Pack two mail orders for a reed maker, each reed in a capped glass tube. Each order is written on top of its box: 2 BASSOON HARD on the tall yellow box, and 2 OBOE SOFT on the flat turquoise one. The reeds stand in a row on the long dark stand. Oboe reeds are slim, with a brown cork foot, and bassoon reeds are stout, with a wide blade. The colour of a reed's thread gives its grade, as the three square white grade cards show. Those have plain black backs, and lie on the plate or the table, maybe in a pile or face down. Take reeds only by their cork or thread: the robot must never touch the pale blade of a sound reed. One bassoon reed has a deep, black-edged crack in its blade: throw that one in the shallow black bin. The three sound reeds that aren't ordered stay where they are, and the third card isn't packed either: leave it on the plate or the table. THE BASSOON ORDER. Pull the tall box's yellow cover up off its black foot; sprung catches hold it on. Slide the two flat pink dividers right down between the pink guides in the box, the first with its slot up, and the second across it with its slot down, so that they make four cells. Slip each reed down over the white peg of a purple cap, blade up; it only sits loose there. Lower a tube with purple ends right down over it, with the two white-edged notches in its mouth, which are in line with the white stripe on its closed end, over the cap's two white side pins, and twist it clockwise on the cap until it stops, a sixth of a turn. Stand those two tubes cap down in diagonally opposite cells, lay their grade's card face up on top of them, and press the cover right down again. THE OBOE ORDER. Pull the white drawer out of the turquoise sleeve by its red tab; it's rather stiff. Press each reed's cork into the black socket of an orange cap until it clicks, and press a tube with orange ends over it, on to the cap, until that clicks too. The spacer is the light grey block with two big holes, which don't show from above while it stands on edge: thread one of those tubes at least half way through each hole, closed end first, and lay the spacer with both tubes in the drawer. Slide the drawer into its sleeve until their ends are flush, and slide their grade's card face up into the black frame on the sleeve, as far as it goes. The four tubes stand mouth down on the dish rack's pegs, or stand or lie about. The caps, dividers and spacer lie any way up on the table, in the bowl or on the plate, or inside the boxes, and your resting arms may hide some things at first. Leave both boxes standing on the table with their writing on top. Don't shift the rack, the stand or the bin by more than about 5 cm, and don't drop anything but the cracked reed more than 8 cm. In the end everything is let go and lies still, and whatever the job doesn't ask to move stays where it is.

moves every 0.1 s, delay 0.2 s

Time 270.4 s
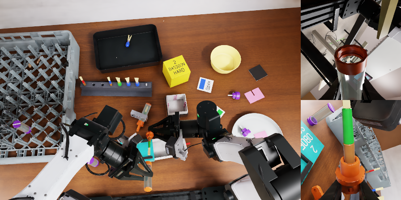C569 R494698302401517500485414549020 L495683266578545457561432540021

L504486505503500495490
L505486505503500496490
L505486504503500496490
L504487504502500496490
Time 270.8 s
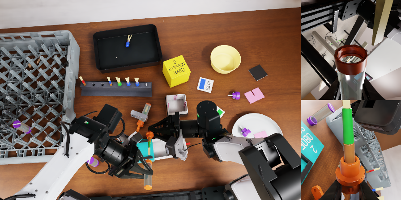C569 R494698302401517500485414549020 L495683267578545458561431539021

L503489502501500496490
L503492500500500497490
L502494499
L501496499
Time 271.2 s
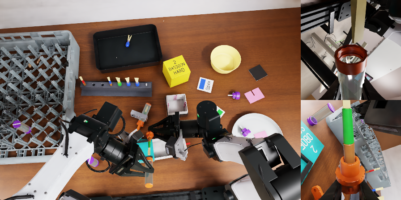C569 R494698302401517500485414549020 L496681268579544459559429538021

L501497499
L500498499
hold
hold
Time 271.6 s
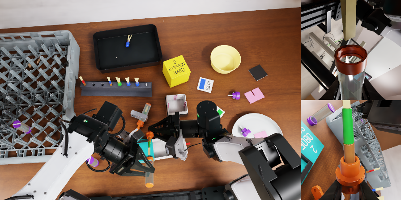C569 R494698302401517500485414549020 L496680268580543459558428538021

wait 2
L500501501
L500502502
L500503503
L500503504
L500504505
L500505506
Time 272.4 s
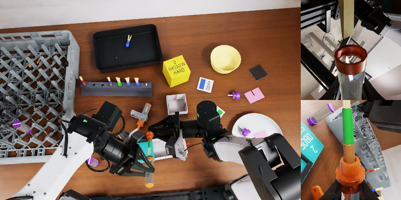C569 R494698302401517500485414549020 L496680268580543459558428538021

L499506507
L499506507
L499506506
L499505504
